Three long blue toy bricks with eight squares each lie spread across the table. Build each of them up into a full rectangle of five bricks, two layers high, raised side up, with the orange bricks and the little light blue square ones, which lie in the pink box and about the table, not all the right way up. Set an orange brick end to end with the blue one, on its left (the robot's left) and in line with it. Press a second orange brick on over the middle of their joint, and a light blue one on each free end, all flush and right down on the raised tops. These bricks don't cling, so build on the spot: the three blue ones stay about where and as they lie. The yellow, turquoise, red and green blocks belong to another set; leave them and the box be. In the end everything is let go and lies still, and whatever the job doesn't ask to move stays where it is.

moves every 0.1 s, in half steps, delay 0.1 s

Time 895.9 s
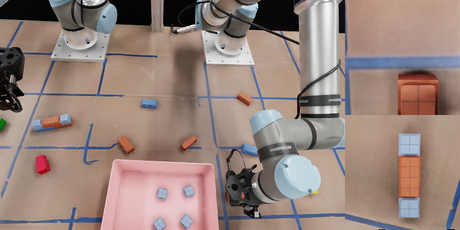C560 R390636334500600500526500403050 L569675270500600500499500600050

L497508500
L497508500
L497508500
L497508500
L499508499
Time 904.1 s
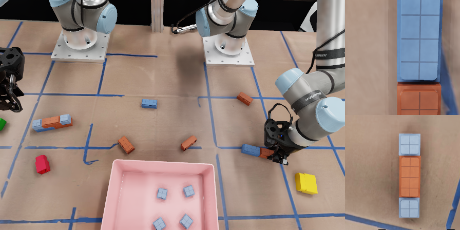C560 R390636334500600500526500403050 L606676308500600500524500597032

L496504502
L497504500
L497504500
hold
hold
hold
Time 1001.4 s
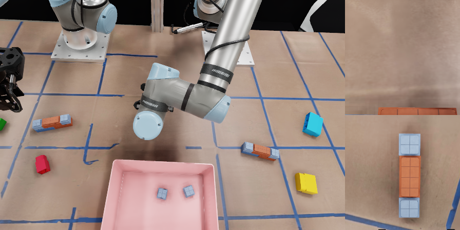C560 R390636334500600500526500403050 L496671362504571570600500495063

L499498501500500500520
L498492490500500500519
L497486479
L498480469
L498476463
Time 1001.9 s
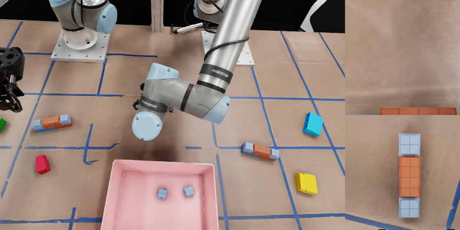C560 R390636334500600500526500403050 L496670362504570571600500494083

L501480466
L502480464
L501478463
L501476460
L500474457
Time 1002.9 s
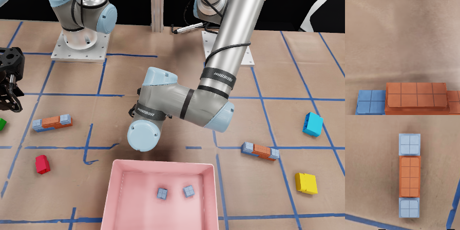C560 R390636334500600500526500403050 L495664352504570571600500494083

L503500497
L503500497
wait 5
L508494464491498498500
L531476369465492491500
L570438241432480480500
L567442260437480481500
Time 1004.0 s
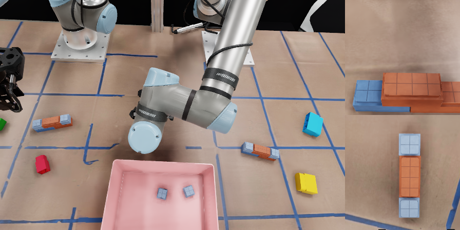C560 R390636334500600500526500403050 L496663346505574567600498495083

L557450307450484484500
L590408246432474480500
L572424302447478485500
L617370224422466479500
L597390283438472482500
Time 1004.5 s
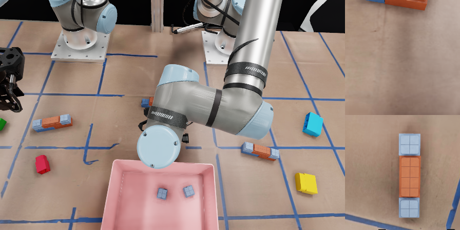C560 R390636334500600500526500403050 L507653311507591541599489508083

L624356256428464479500
L596384320447472485500
L590388345451474486500
L562422397467482492500
L540450437478488494500
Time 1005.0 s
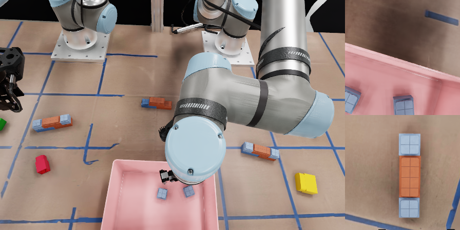C560 R390636334500600500526500403050 L523636279512599511595486528083

L523470465489494498500
L510484482494498497500
L505490491
L501494496
hold
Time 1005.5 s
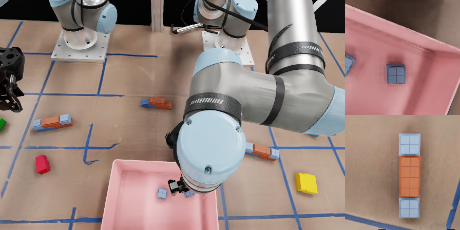C560 R390636334500600500526500403050 L527631273513599505594486532083

hold
hold
hold
L497502503
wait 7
L500522497500500503500
L495576490499498504500
L494642486498498509500
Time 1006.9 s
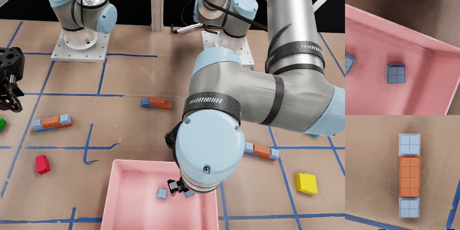C560 R390636334500600500526500403050 L526631273513599505594486532083

L492700488496498510500
L493724496495498512500
L495698503496500510500
L497642506498500509500
L500588506
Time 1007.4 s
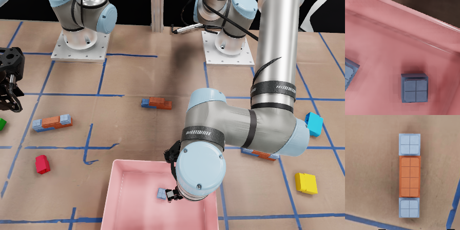C560 R390636334500600500526500403050 L525658272508600503594491533083

L503546503
L503522500
L503510500
L503504500
hold
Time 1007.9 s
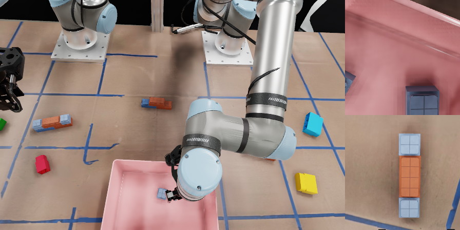C560 R390636334500600500526500403050 L525666272506600503594493533083

hold
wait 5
L500496497
hold
hold
hold
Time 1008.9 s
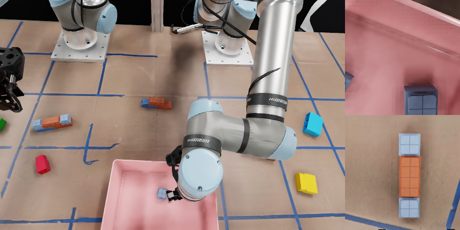C560 R390636334500600500526500403050 L525666272506600503594493533083

hold
hold
L504508501501500496468
L509516502502500491468
L511522502504500487468
L509528505504500487490
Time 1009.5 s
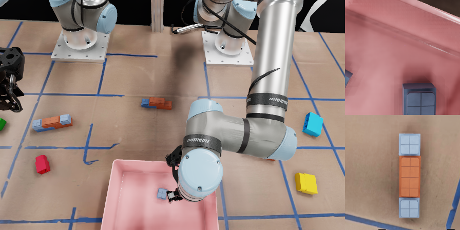C560 R390636334500600500526500403050 L526666272508600503594492533077

L507530504504500490480
L504530504504500493495
L503528503
L500524503
L500522503
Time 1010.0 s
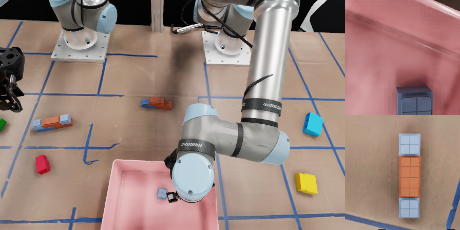C560 R390636334500600500526500403050 L527669272513599504594487533051

L499520501
L499520501
L499520501
L499520501
L500520503
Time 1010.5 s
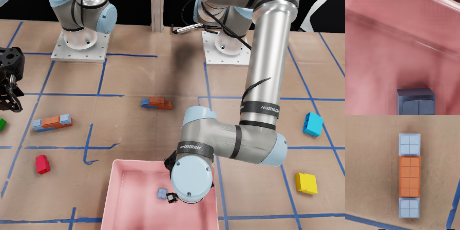C560 R390636334500600500526500403050 L527671272513599505593486533051

L500520503
L499518504
L499518504
L499516504
L500516503
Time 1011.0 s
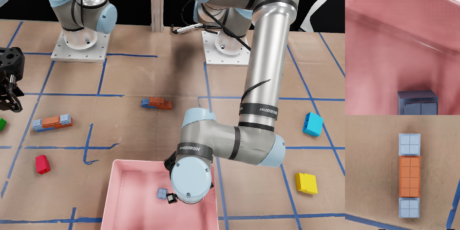C560 R390636334500600500526500403050 L527673272513599505593486533051

L500516503
L500516503
L500516503
L500516503
L500516503
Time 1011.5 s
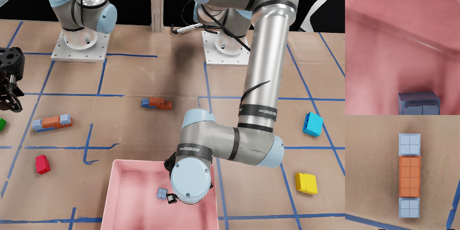C560 R390636334500600500526500403050 L527674272513599505593486533051

L500516503
L499514504
L499512504
L499510504
L500510503
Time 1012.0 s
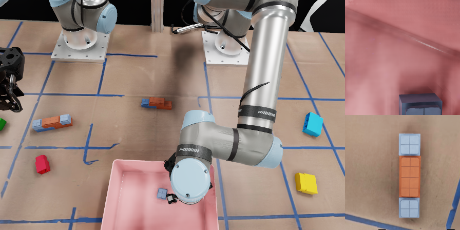C560 R390636334500600500526500403050 L527675272513599505593486533051

L500508503
L500508503
L500506503
hold
hold
hold
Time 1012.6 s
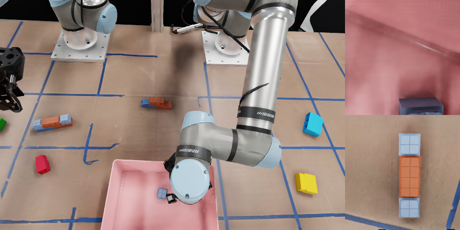C560 R390636334500600500526500403050 L527677273513599505593486533051

hold
hold
L499498499500500500460
L499498499500500500460
L499496499500500500460
hold
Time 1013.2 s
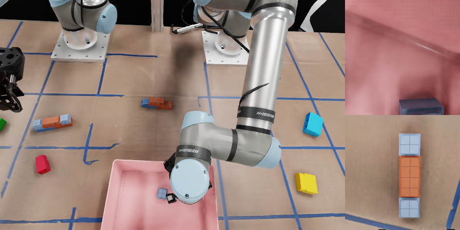C560 R390636334500600500526500403050 L527677273513599505593486533045

L500486500500498500461
L500474500500498500468
L500464500500500500468
L501454499497500500468
L500460497
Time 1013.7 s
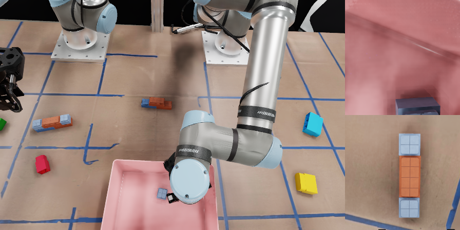C560 R390636334500600500526500403050 L527675273513599506593486533033

L501470499
L500480500
L500488500
L500492500
L500494500
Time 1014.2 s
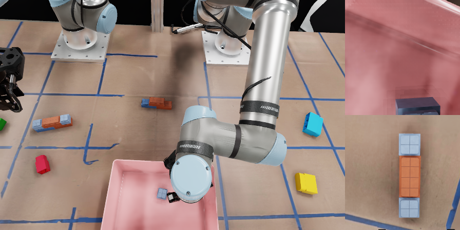C560 R390636334500600500526500403050 L527671272513599505593486533033

L500496500
hold
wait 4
L497464506500492500490
L494382522500472500490
L493302544500454500490
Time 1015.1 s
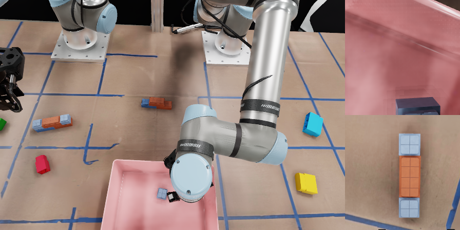C560 R390636334500600500526500403050 L527670273513599504593486533032

L492278551500448500490
L493320544500458500490
L495380533500472500490
L497434519500484500490
L498466509500492500490
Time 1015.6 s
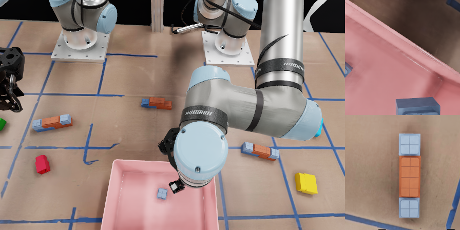C560 R390636334500600500526500403050 L526644279512599507584486552032

L499484504
L499492501
L500496500
hold
hold
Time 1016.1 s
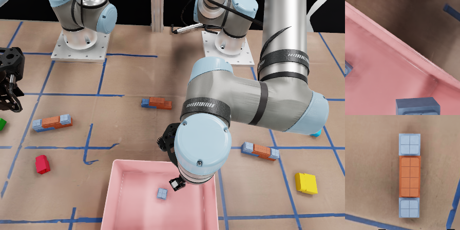C560 R390636334500600500526500403050 L526641280512599508583486555032

L496504504499498501490
L490508520499492501490
L478516545499482501490
L468526578499470501490
L457536614497456503490
L449546647497444503490
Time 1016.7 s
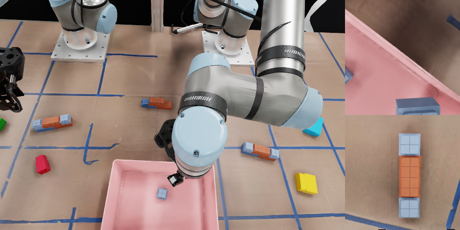C560 R390636334500600500526500403050 L523642284511599508579487560032

L447556680497434503490
L447564707497428503490
L451570729499424501490
L459572745499422501490
L471558691500440500490
